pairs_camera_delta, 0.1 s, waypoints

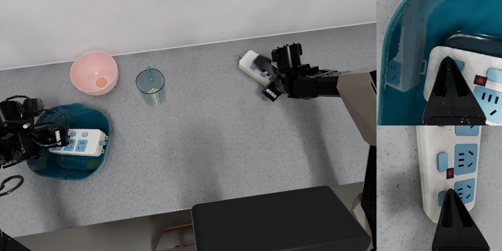R 282 -152 798, 6 -26 96, 61 -75 -25, 0. L -381 23 709, -3 -16 99, 100 -7 2, 0. Camera 745, 0 -33 -94

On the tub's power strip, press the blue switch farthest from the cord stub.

R: position x=+0 y=-3 z=-9 rotation rx=-0.5 ry=+0.1 rz=+0.0 | L: position x=+0 y=-3 z=-9 rotation rx=-1.7 ry=+1.0 rz=+0.4
